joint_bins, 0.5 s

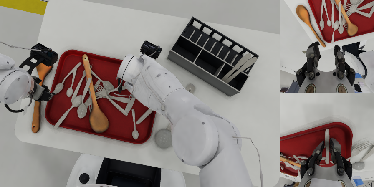R joints -10 -108 -58 -38 93 42 13, 446 26 15, 17 -4 -99, -25 -97 0, 17. L joints -50 -49 84 -122 -39 16 -21, 301 313 195, 8 -2 -100, -28 -96 0, 45. Camera 227 -11 998, 16 4 -99, 22 -98 0

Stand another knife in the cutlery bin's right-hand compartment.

129 127 127 130 127 129 131 0 128 128 128 128 128 128 128 97
